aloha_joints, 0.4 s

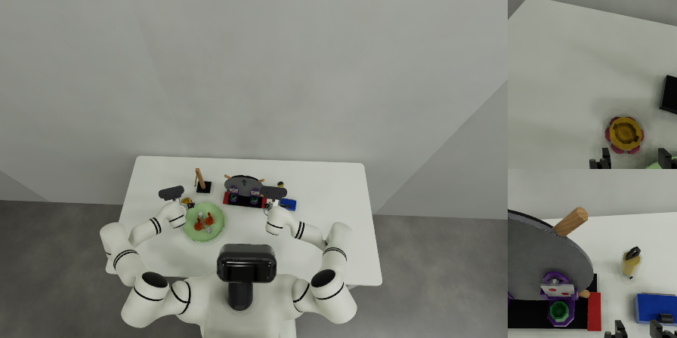R joints 44 105 -131 -101 16 90 76, 406 -127 121, 54 -5 -84, -12 -99 -2, 32. L joints -39 -84 143 84 -30 -58 -81, 432 282 61, 48 12 -87, 26 -97 0, 55. Camera -86 -41 1330, 49 0 -87, -2 -100 -1
[-0.683, -1.470, 2.492, 1.468, -0.520, -1.004, -1.413, 0.92, 0.765, 1.827, -2.283, -1.763, 0.271, 1.578, 1.325, 0.53]

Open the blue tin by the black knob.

[-0.683, -1.470, 2.492, 1.468, -0.520, -1.004, -1.413, 0.93, 0.746, 1.704, -2.149, -1.523, 0.532, 1.431, 1.131, 0.53]
